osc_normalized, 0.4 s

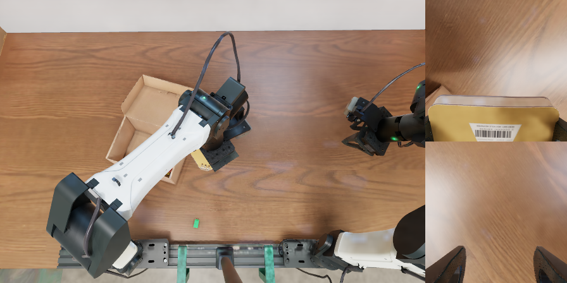R 298 -331 145, 22 35 -91, 82 -57 -2, 49. L 260 30 143, 2 -9 -100, -84 -55 3, 80. Camera 65 33 785, 32 0 -95, 0 -100 0

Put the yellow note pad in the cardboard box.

[0.000, 0.000, 0.000, 0.000, 0.000, 0.000, -0.09, 0.116, 0.633, 0.017, 0.000, -0.010, 0.456, 0.15]
